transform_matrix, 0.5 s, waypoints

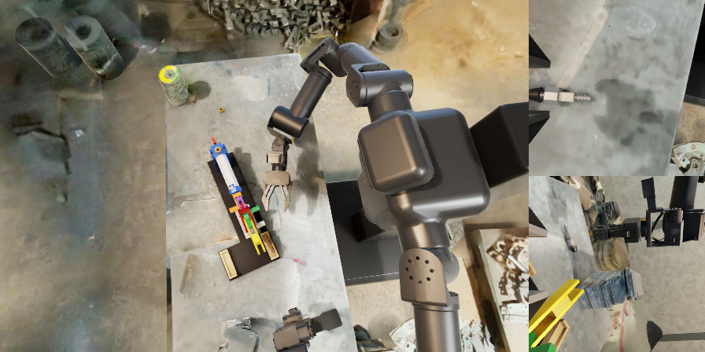R 297 -15 173, 20 96 -18, 96 -23 -17, 49. L 273 339 118, -16 -6 -99, -21 98 -2, 40. Camera 364 209 1220, -4 -31 -95, -99 12 0
right matrix: 0.202 0.959 0.198 0.297 0.143 -0.229 0.963 -0.015 0.969 -0.166 -0.184 0.173; gripper: 0.049
left matrix: -0.964 -0.214 -0.160 0.273 -0.207 0.977 -0.057 0.339 0.168 -0.022 -0.985 0.118; gripper: 0.040

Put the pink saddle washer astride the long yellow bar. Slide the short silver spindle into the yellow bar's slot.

right matrix: -0.315 0.941 0.124 0.299 0.354 -0.005 0.935 -0.002 0.881 0.338 -0.332 0.169; gripper: 0.050
left matrix: -0.982 -0.153 -0.107 0.299 -0.152 0.988 -0.013 0.353 0.108 0.003 -0.994 0.078
